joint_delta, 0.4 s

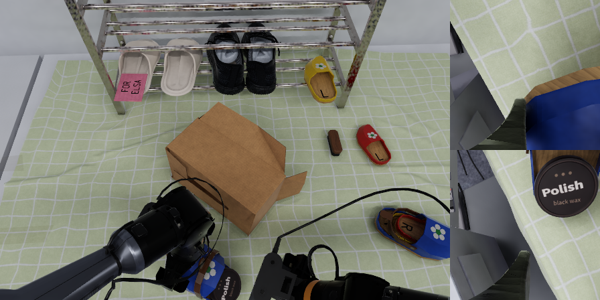R joints 68 72 -40 -2 32 5, 116 -28 120, 20 44 -88, 91 -42 -1, 88. L joints -50 88 -62 5 72 -115, 187 117 117, 1 7 -100, 91 -42 -2, 83. Camera 6 50 777, 54 -2 -84, -3 -100 0

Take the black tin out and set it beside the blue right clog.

R500500500500500500501 L589479552427442617460
